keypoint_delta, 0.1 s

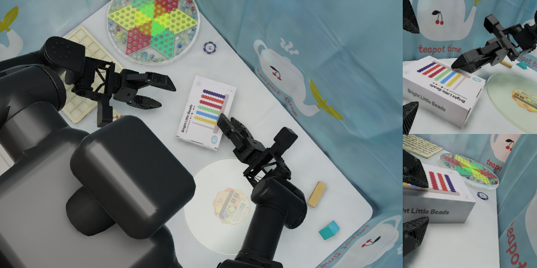R 72 1417 266, -45 47 76, 64 76 -10, 47. L -73 1339 305, 89 44 -14, -46 86 -24, 95. Camera 1465, 0 99 15, 100 0 0

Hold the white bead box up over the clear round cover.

R504508495506511498500500498 L508501507493507504498503471
